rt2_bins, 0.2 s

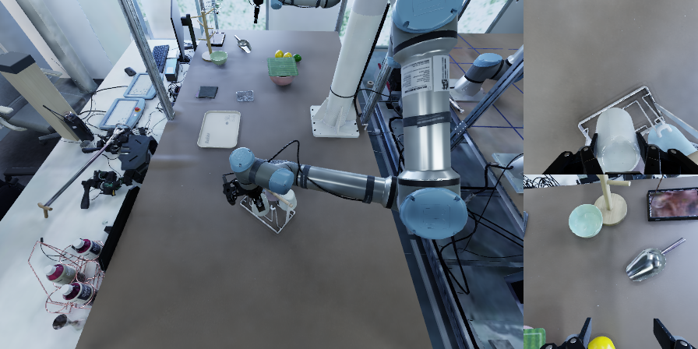R 496 -766 245, 15 7 -99, -3 -100 -7, 88. L 415 645 145, -13 -9 -99, 38 -92 3, 62. Camera 376 1125 1004, 3 -58 -81, -100 -4 -1

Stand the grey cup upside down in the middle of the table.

0 128 128 128 128 128 128 0 130 129 141 131 126 128 191
